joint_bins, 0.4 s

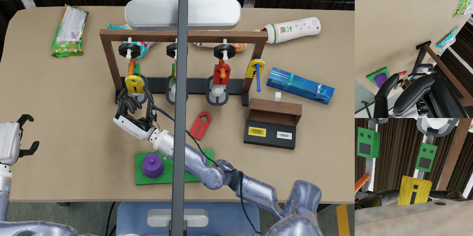R joints 38 -129 52 -82 77 -11 -340, 436 117 223, 100 -4 -1, 4 97 -22, 43, tips -12 89 135, -25 119 152, -27 73 96, -43 81 86, -57 79 69. L joints -11 -71 4 -90 80 96 3, 330 389 176, 50 -63 -59, 83 16 54, 54, tips 24 80 132, 44 123 147, 37 72 86, 53 78 76, 67 77 62. Camera -72 0 1278, 38 0 -93, 1 -100 0

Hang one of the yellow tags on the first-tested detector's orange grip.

138 128 127 131 151 122 112 62 128 128 128 128 128 128 128 128 128 128 128 128 128 128 128 128 128 128 128 128 128 128 148 128 128 128 128 128 128 128 128 128 128 128 128 128 128 128
